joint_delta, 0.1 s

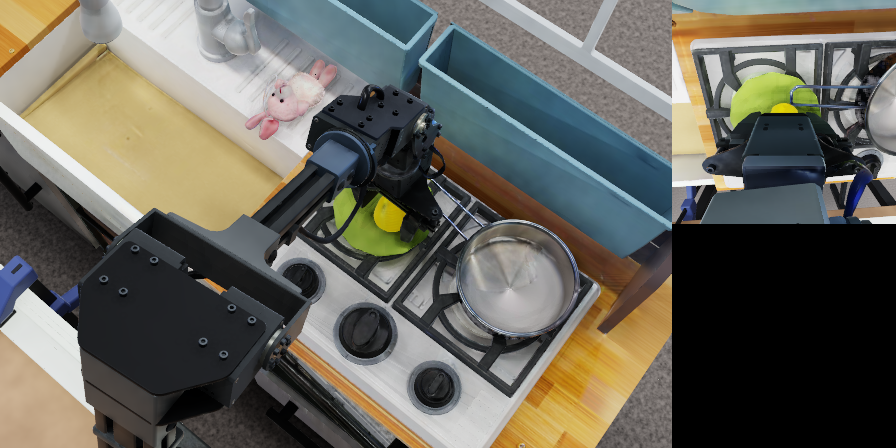R joints 8 19 10 -2 64 9, 343 35 47, -2 -5 -100, -3 -100 5, 46. Camera 79 -118 753, 29 24 -93, 64 -77 0

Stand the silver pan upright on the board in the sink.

R486459453503582520505
